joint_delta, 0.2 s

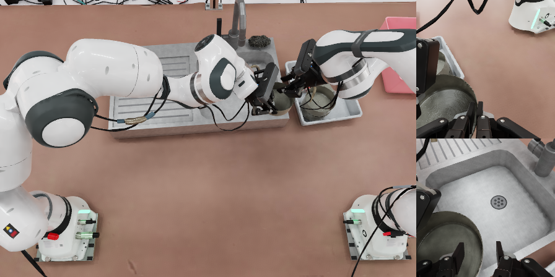R joints 21 -1 11 -146 78 158 -107, 437 -225 178, 22 56 -80, 93 -36 1, 47. L joints -42 39 -21 -96 -48 151 97, 338 -185 176, -23 -67 -71, -92 38 -6, 8. Camera -99 33 1037, 36 1 -93, 0 -100 -1

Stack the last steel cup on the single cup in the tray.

R500505503502510508502499 L500500500500500500500492
